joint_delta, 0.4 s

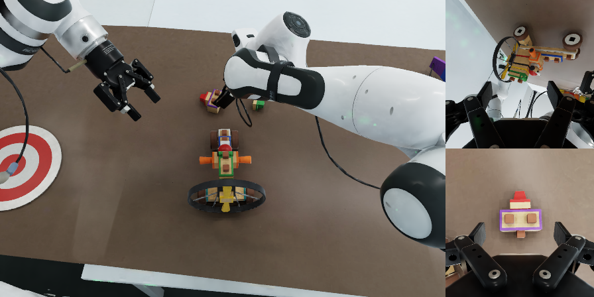R joints 27 36 8 -89 26 147 -61, 621 83 63, 12 48 -87, 97 -23 0, 86. L joints -18 3 13 -113 -44 82 -74, 436 224 220, -45 -68 -58, 89 -28 -36, 80. Camera -7 8 859, 49 6 -87, 10 -99 -1

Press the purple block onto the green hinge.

R486505516503515505475501 L500500500500500500500499
